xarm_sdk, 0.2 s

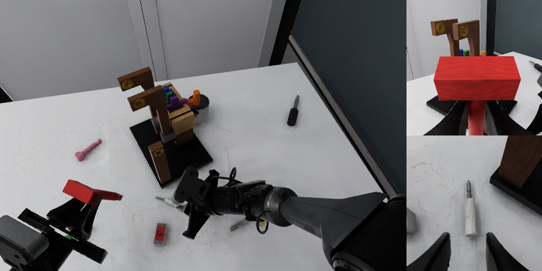R 308 -44 47, 35 58 -74, 86 -52 0, 28. L 278 120 218, 84 -55 -5, -55 -84 -1, 16. Camera 81 -54 646, 57 -9 -81, -16 -99 0
right.set_servo_cartesian([307.7, -44.1, 47.5, 179.9, -42.4, 59.0])
right.set_gripper_position(224)
left.set_servo_cartesian([277.5, 119.6, 218.2, -169.7, -87.2, -43.6])
left.set_gripper_position(127)

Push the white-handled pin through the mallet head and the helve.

right.set_servo_cartesian([310.1, -40.3, 43.4, 179.9, -42.5, 59.9])
right.set_gripper_position(234)
left.set_servo_cartesian([276.8, 119.8, 219.5, -171.7, -87.4, -41.5])
left.set_gripper_position(0)
